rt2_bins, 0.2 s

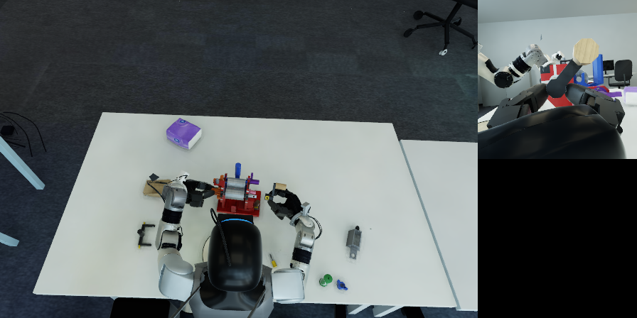R 312 -121 129, 9 94 33, 99 -6 -9, 19, tips -14 71 128, -14 99 126, -50 43 60. L 326 78 138, -11 -99 -1, 73 -7 -68, 21, tips 6 67 124, 8 96 129, 45 40 55. Camera -152 3 1053, 56 -1 -83, 2 -100 3

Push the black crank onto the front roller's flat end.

0 128 128 128 128 128 128 254 128 128 128 128 128 128 128 128 128 128 128 128 128 128 128 255 128 128 128 128 128 128 128 128 128
